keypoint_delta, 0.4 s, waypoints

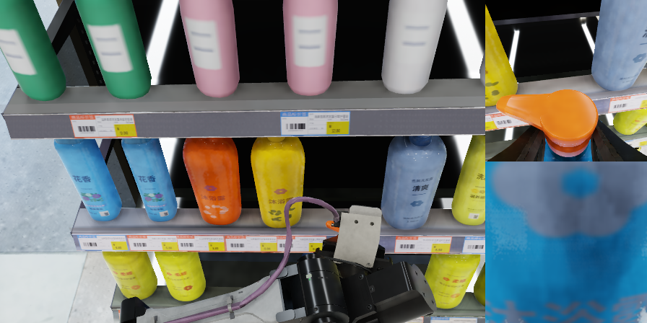R 111 863 451, 22 0 98, 98 -2 -22, 84. L 106 686 438, 18 42 89, 98 1 -20, 32. Camera 1077, -6 74 67, 100 8 0

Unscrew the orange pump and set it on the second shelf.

R494493499544499492464502508 L483471501496493499559494491
